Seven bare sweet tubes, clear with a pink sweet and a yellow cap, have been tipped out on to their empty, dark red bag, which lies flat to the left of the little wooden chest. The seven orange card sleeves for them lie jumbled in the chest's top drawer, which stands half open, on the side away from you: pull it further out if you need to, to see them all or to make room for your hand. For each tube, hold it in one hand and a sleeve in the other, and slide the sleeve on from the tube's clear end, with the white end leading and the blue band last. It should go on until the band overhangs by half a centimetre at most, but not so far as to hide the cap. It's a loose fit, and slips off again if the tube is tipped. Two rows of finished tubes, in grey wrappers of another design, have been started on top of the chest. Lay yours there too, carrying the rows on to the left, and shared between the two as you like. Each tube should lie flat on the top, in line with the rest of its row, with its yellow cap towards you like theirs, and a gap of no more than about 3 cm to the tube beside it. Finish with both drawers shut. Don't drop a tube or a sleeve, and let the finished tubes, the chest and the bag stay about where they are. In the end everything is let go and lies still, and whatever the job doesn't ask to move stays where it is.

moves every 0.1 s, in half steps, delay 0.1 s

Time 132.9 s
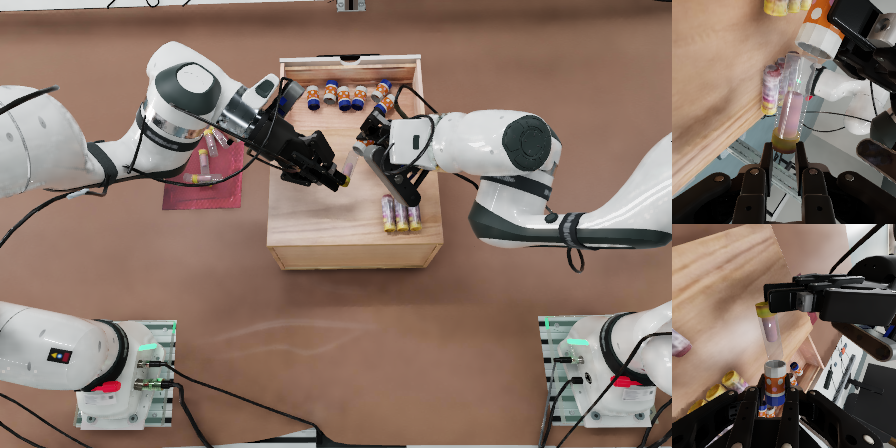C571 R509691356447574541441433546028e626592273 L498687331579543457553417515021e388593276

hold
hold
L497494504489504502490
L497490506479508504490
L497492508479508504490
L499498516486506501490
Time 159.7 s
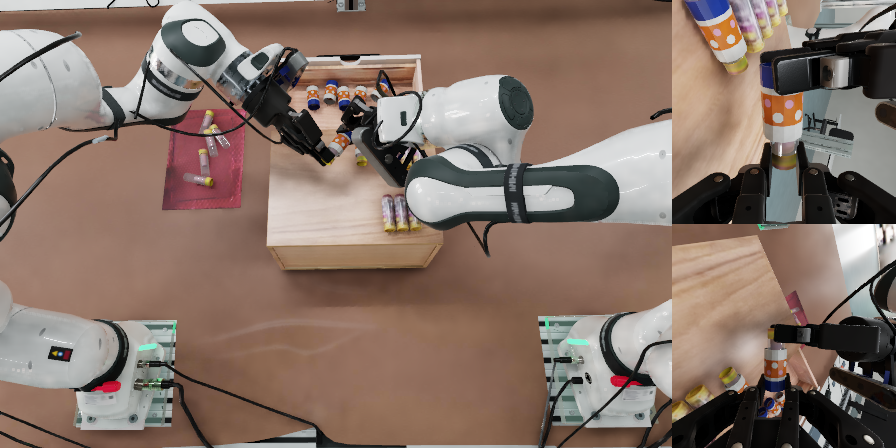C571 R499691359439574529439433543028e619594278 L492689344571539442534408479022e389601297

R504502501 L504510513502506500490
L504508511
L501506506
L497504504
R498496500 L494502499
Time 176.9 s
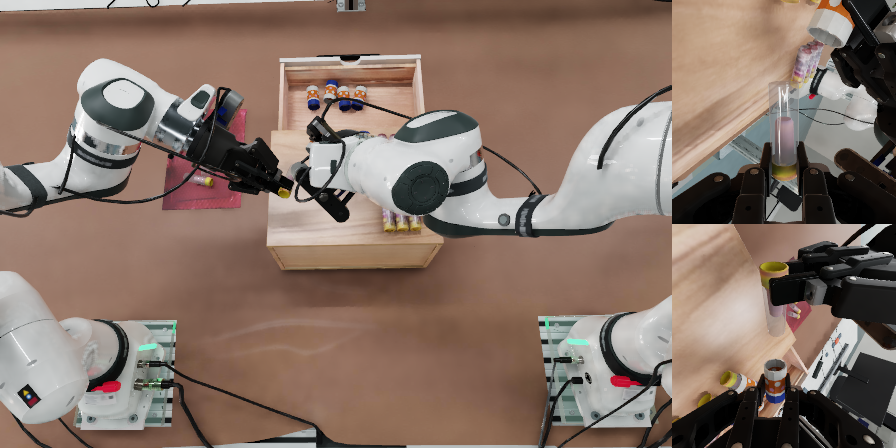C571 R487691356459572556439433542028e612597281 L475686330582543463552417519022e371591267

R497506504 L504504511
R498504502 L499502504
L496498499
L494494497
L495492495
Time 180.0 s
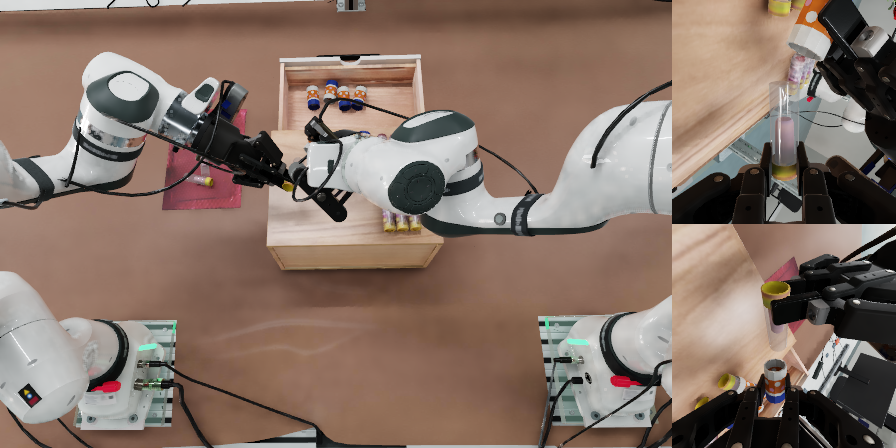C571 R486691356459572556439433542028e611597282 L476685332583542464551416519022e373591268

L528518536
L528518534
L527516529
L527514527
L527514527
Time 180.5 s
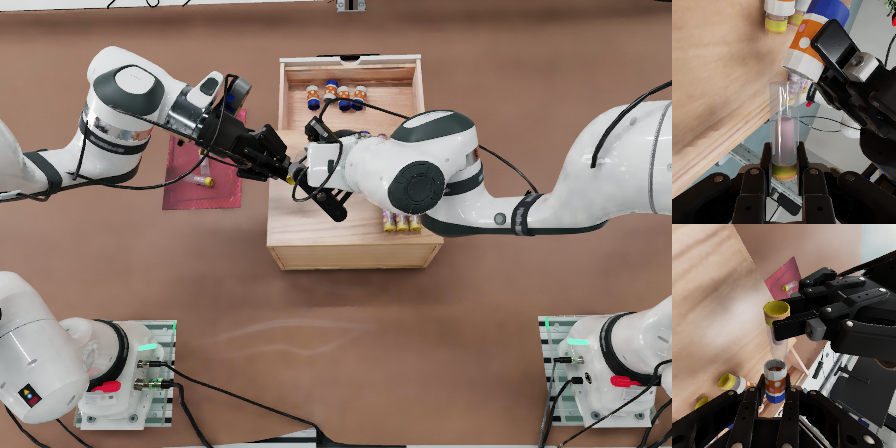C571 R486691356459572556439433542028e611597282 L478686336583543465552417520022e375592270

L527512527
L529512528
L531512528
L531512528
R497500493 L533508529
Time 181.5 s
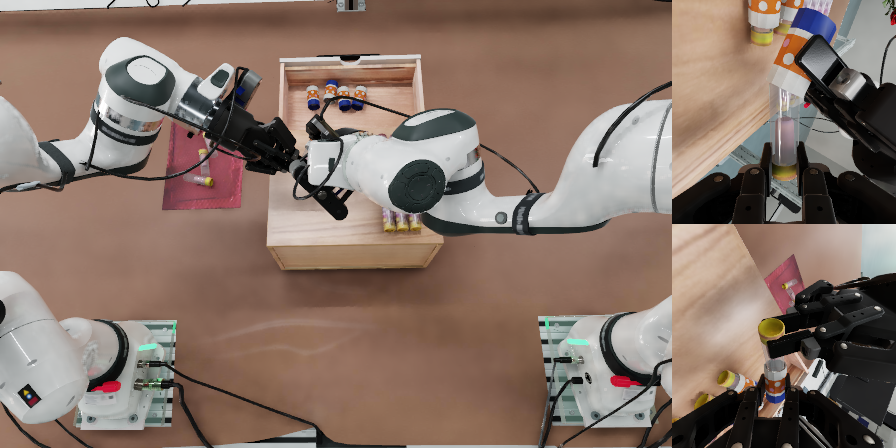C571 R487691357460572557439433542028e612597281 L482685338583543463552416519022e379592273

R499504496 L526504523511510496490
R497504495 L522506524516516493490
R497504495 L518510526523522488490
R494504497 L515512529523526486490
R492506497 L513512531523526488490
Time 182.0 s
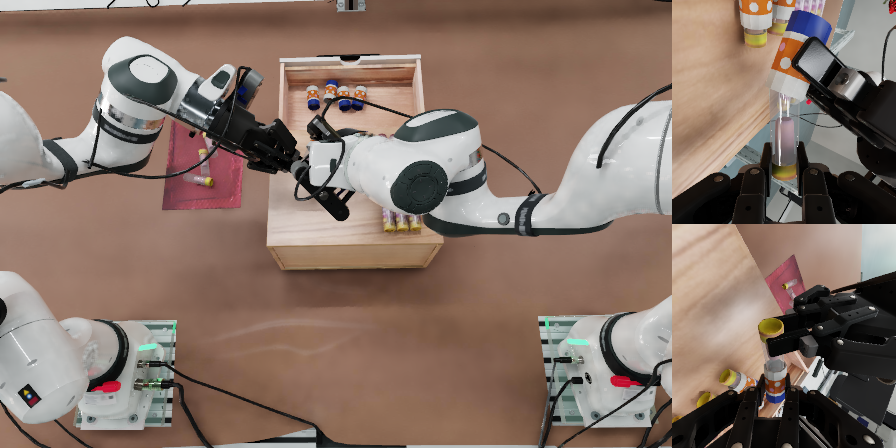C571 R487690357460572557439433542028e612597281 L482686338582541461548413508022e381592275

R492506499 L510514532522526490490
R492506499 L510516532522526492490
R491506496 L508516532522526492490
R491506496 L509514530517520495490
R492506497 L507514530515520495490
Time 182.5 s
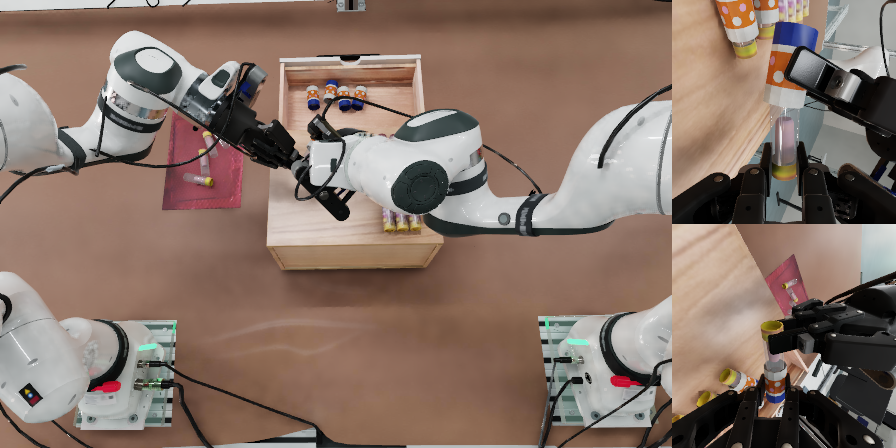C571 R487690357460572557439433542028e612597281 L481688340581540456541409493022e385594280

R492506499 L505514529517522495490
R492508499 L503514529515522495490
R494508501 L505514529513518496490
R497508506 L507514530508516499490
R499508506 L507514530508514501490
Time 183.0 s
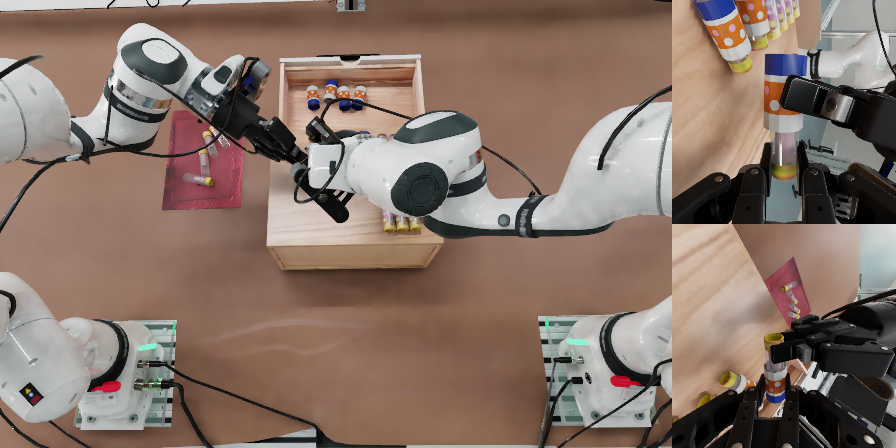C571 R487690355459572556439433541028e612597281 L482689343579539453535408483022e388595284

R499508506 L507514530506512501490
R499508506 L505514525506512503490
R499508506 L504514521504510503490
R497508506 L503514519504508503490
R497506504 L499512516504508503490
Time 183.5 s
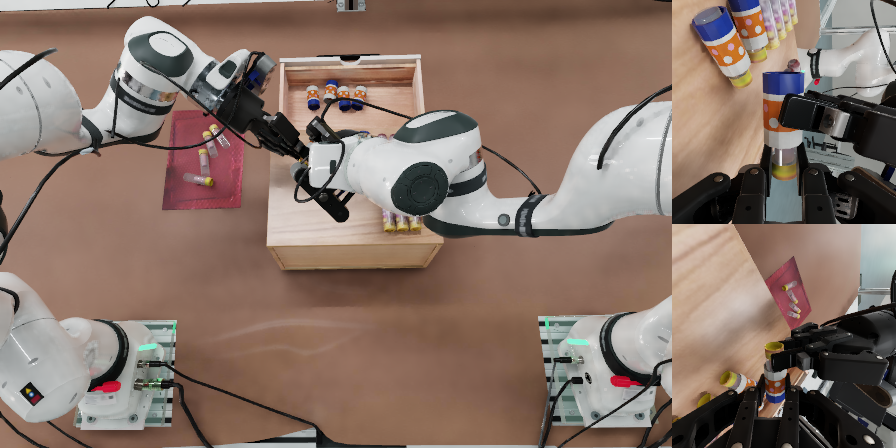C571 R487691356459572556439433541028e612597281 L483689346579539453534408480022e391596286

R496504501 L499510514502508502490
R496502501 L499506514502508502490
R496500501 L497506514502508502490
R496500501 L498506512502506502490
R496500501 L498506510
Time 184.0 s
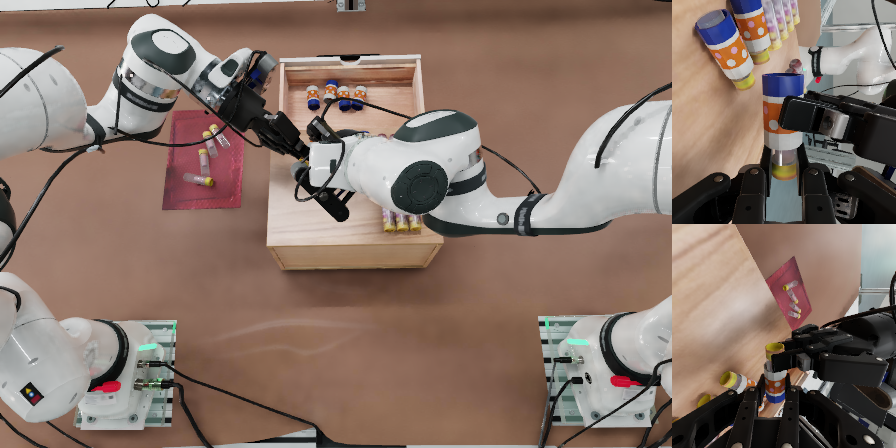C571 R487691356459572556439433542028e612597281 L483690347578540451534408480022e392597287

L499506506
L500504502
R497496495
R497496495
R497494495
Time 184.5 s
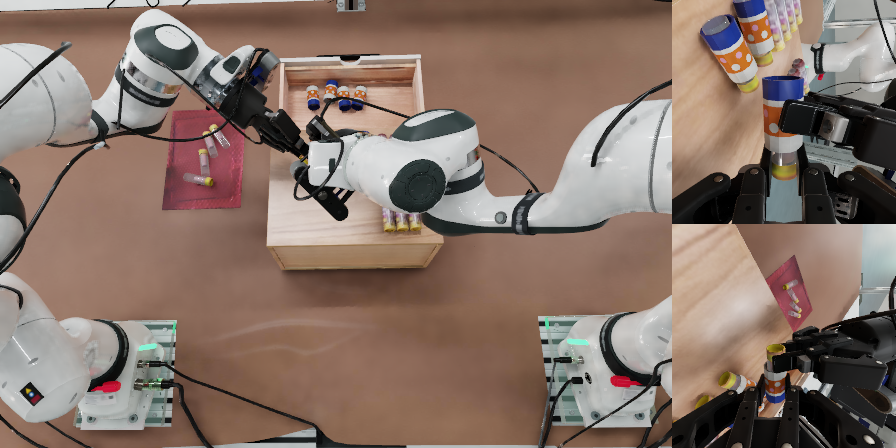C571 R487692357460572556438433542028e611597282 L483690347577540450534408479022e393598288

R497494495
R499494496
R499496496
R499496496
R499496496
R499496496 L499500496
R499496496 L495500493
R499496496 L495500493
R499496496 L495500493
R499496496 L495500493502500500514
R499494496 L497500493502498500514
R498494498 L497500493502498500514
R498494498 L497500495500498502509
R500494500 L496504497
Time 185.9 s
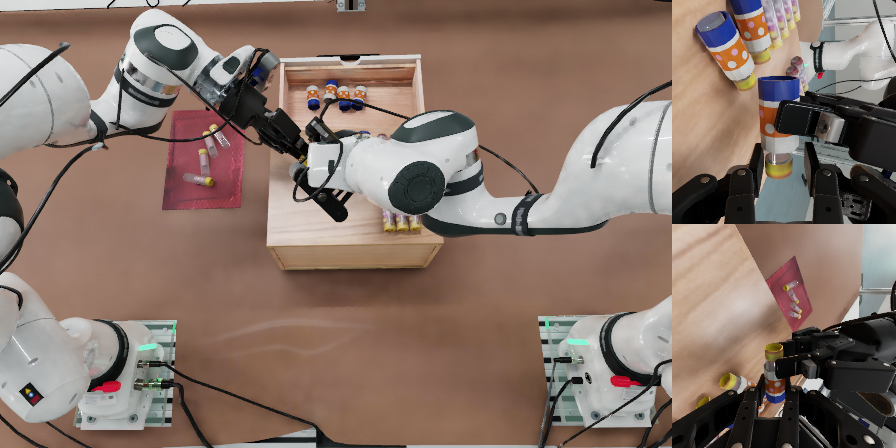C571 R486692356459572556438433541028e611597282 L483690346576540450534408478036e393598288

R502496502 L498504500
R508498510 L499504494
R512500514 L499502492
R512500514 L499502492
R512500514 L501500494
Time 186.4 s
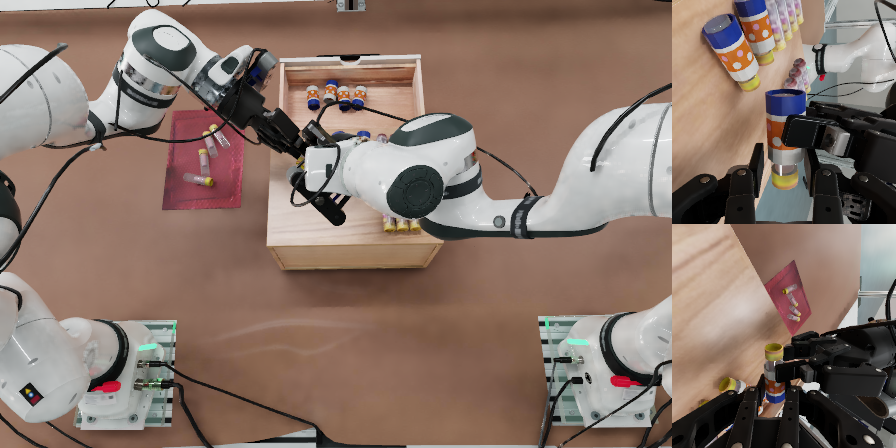C571 R485691355459572556438433541028e611597281 L483690347577541451535409478036e392597288

R510500512 L501500496
R507500505 L497504493
L494508491500502500500
L494510489
L494508491
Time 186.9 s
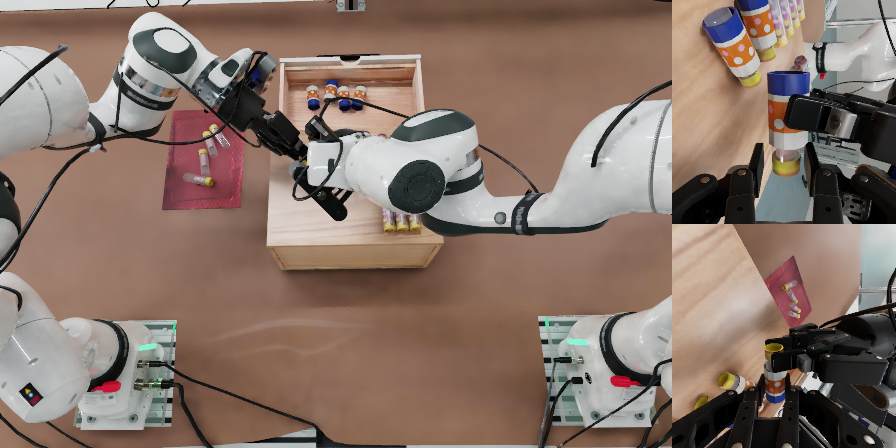C571 R486691357459572556439433542028e611597282 L482691346576541450535409479036e392597287

L495506493
L496504497
hold
hold
hold
hold
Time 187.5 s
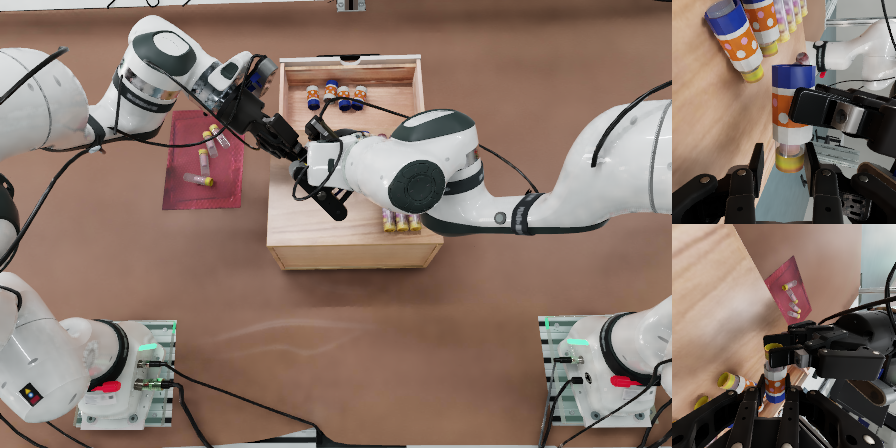C571 R486691357459572556439433542028e611597282 L482692345576541450535409479036e392597287

hold
hold
hold
hold
hold
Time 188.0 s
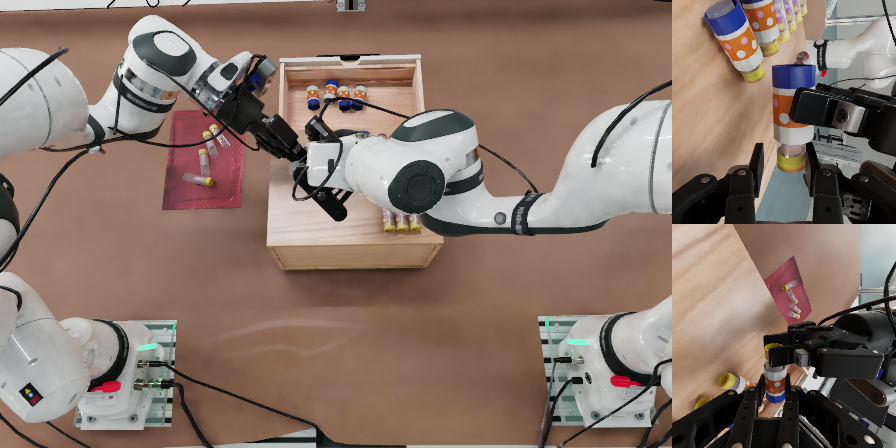C571 R486691356459572556439433542028e611597282 L482692345576541450534409478036e392597287

L500500500500502500464
L500500500500502500464
L500500500498500500465
R502496502 L499504504498500502478
R502496502 L499504504498500502478
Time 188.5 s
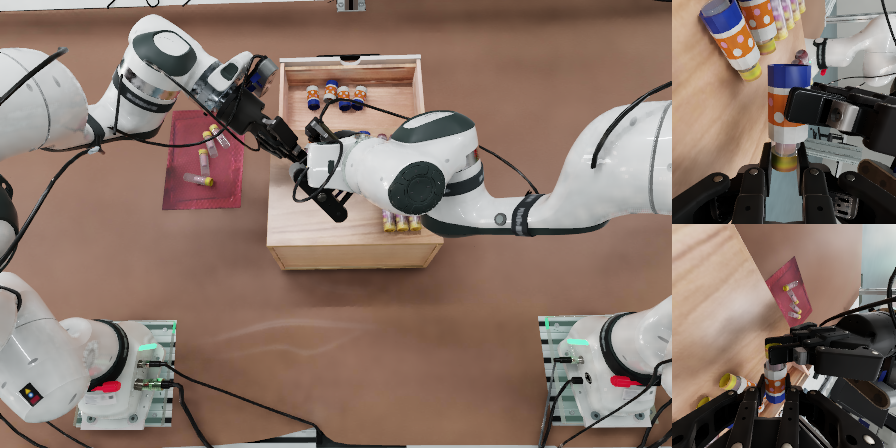C571 R486692356459572556439433542028e611597282 L482692344576541449534409477022e392597287

L499504504498500502478
L499504504
L499504504
L499504504
L499504504
L499504504
L499504504
L499504504
L499504504
L499504504
L503502507
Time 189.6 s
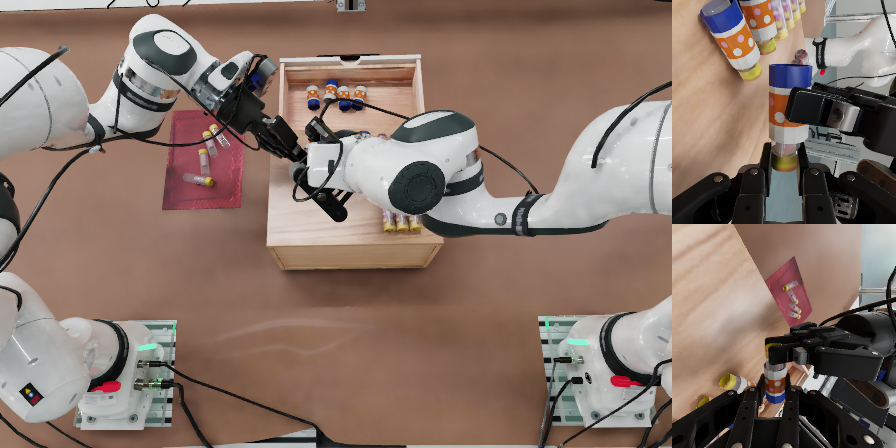C571 R486691356459572556439433542028e611597282 L482691345576541449534409478022e392597287

L506498509
L510496514
L508496512
R497500495 L506498509
R497502493 L505500507
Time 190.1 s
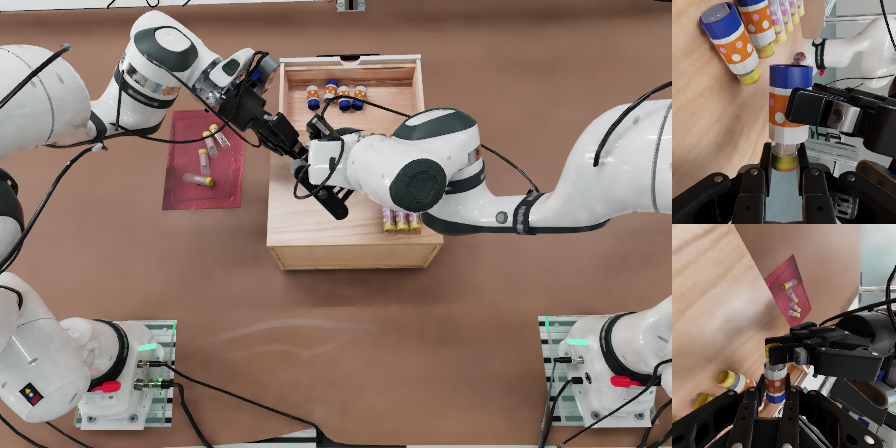C571 R487691357460572556439433542028e612597281 L482691346576540449535409479022e393598288

R495502493 L502500500
R495502493 L499500496
R495502493 L499500496
R497502495 L499500496
R496502497 L499500496
L499500496
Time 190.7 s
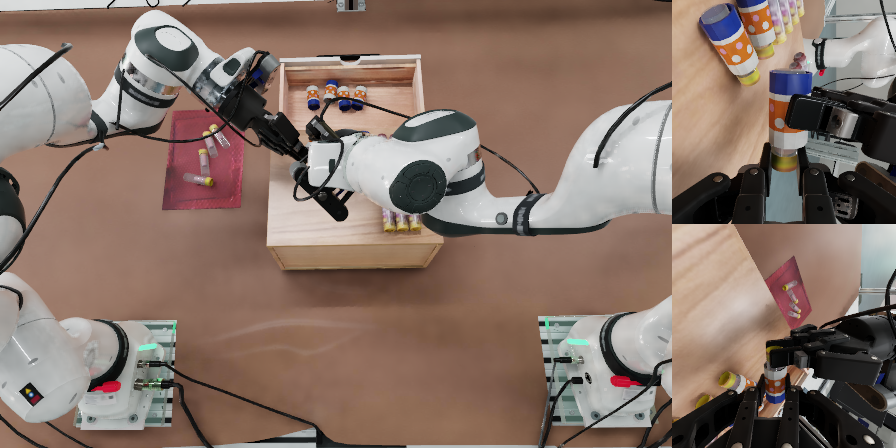C571 R486691356459572556438433542028e612597281 L482691346575541448535409479022e393598288

hold
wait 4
L498500498502498500514
L498498498502498500514
L489494504500498500514
L478486508500500498509
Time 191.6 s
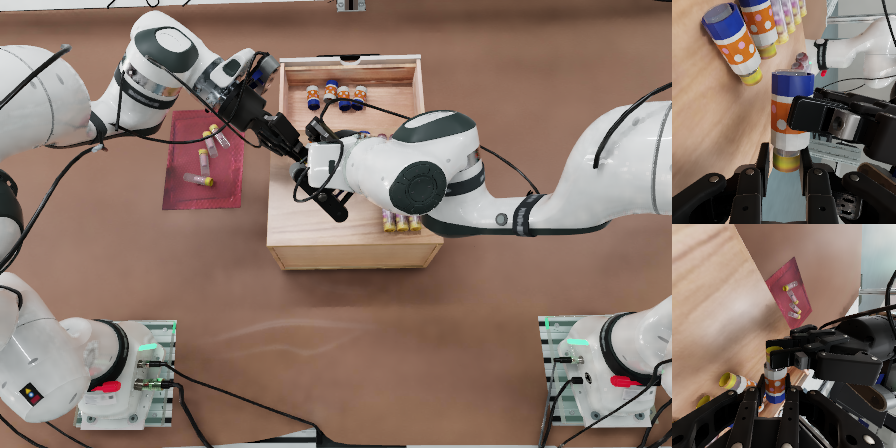C571 R486691356459572556438433541028e612597281 L482692346575542450536409478036e392597288

R501506506498496489490 L454472518497498504500
R500508510496492479490 L427466529494494513500
R499512518493482458490 L402478533485480538500
R496512520495482458490 L429476523486482532500
R489520526492474442490 L432482514483474546500
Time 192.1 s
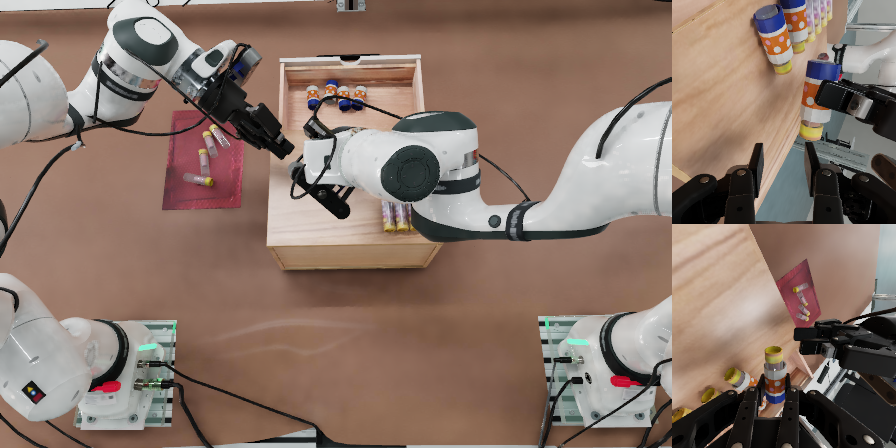C571 R488691356467579551427444539028e610598282 L469692352572552453551415484036e387596285

R484532532485464428490 L427496499481460561500
R477544538477454414490 L408510491477446579500
R463548544469450415490 L396512479479432582506
R458556551464450418490 L392514468483422580506
R456566549467460435490 L393528462490414575506
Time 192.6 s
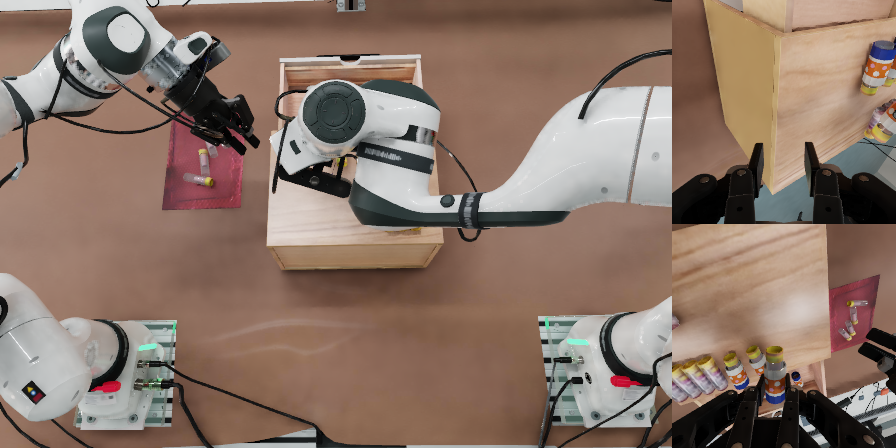C571 R490693358503594533401499514028e599606289 L447697355547583471588458522042e377592272

R459576545472470452490 L393542460495410572500
R465580536483484472490 L398564467502406567500
R475574526490494486490 L403582476508402565500
R485558517495500493490 L412600490516400558500
R494542511499502494490 L419610499521400553500
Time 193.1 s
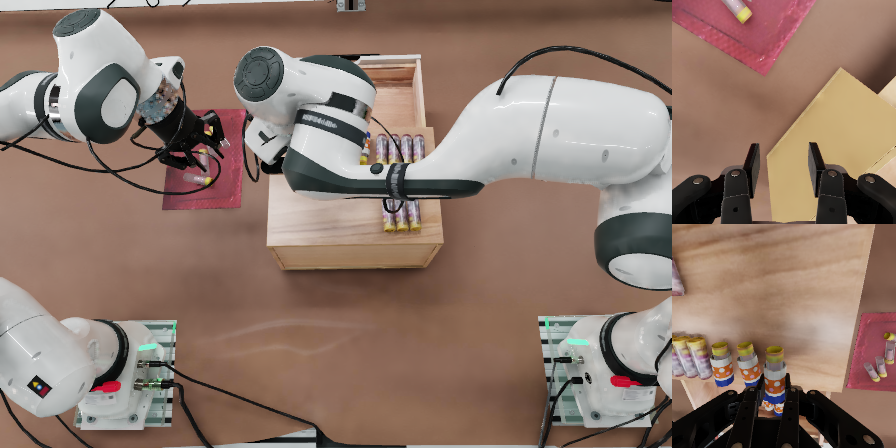C571 R486703362514596524401514503028e587618297 L429709353517598496572490568042e370591261

R496526511 L431616512525410543500
R496520511 L440620526524418535500
R495520513 L456624539518434526500
R495520513 L469628547513448519500
R495520513 L485618550504464511500
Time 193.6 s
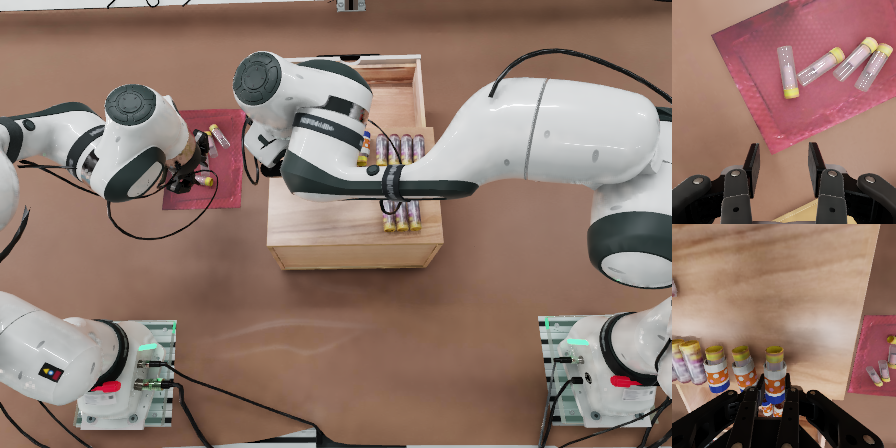C571 R486704361515596524401514503028e585620298 L417729357491598519534485593042e378592265

R495520513 L493606548499476508500
R497518514501502496514 L497582540495484505500
R497512514502502498506 L496562534495488505500
R498496512502502498506 L495540526497492504500
R500482510 L492526521497492504500
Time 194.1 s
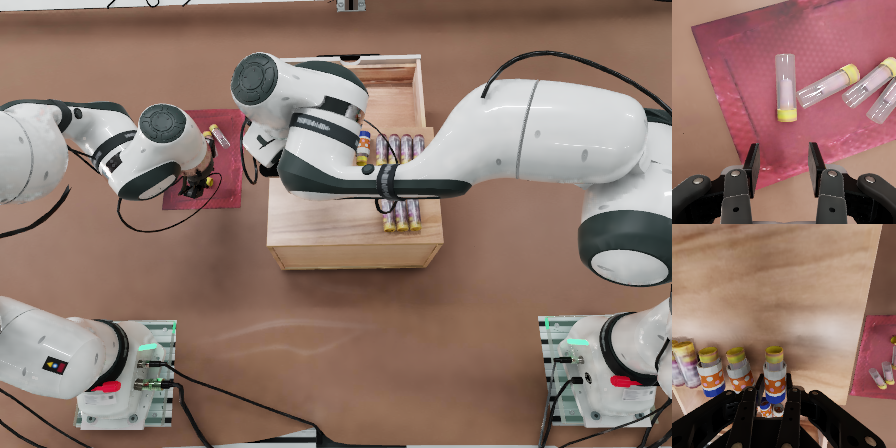C571 R485707362516596523401515504038e584622298 L418744362488598519527485595042e385594281

R503456507 L489516516497494504500
R505436505 L487510516497494504500
R526438501503498507500 L485508514497494506500
R545448498503496515500 L485510514497494506500
R566466494502496521500 L485510514497494506500
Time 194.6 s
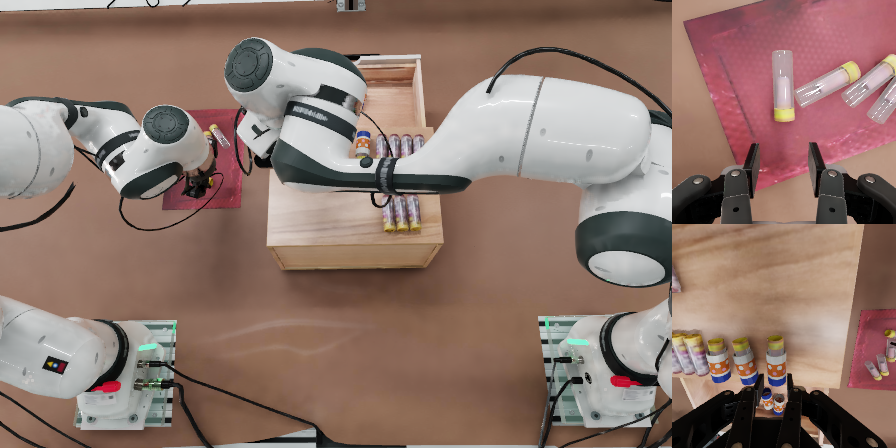C571 R484699364514596524401513505034e586620298 L418744362489598519528485595042e385595283

R584482487500496522500 L485510514497492506500
R588492477499496518500 L486510512497494506500
R583498470497498514500 L488508508497496504500
R567500466498498510500 L495506503
R551500467497498508500
